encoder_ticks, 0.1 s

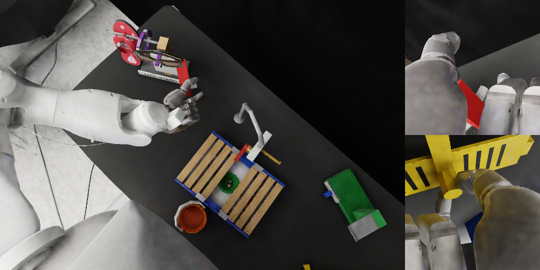R joints 88 -84 -43 91 -97 -26 19, 303 -371 48, -3 34 -94, -99 -10 -1, 15, tips -39 -88 192, -37 -110 193, -19 -80 96, 0 -82 92, 20 -87 81. L joints 68 -67 -4 111 85 -20 34, 483 248 170, 99 -12 0, -3 -30 -95, 64, tips -51 65 200, -50 139 200, -17 78 100, 1 80 93, 21 83 84. Camera 261 25 998, 15 14 -98, 68 -73 0
3048,1093,1558,3084,941,1754,2262,15,-39,-88,192,-37,-110,193,-19,-80,96,0,-82,92,20,-87,81,2819,1289,2001,3307,3014,1820,2437,64,-51,65,200,-50,139,200,-17,78,100,1,80,93,21,83,84

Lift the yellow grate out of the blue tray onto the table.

3042,1102,1555,3077,946,1745,2260,0,-39,-87,192,-37,-109,193,-19,-80,96,0,-82,92,20,-87,81,2819,1289,2001,3307,3014,1820,2437,67,-51,65,200,-49,138,200,-17,78,100,1,80,93,21,83,84
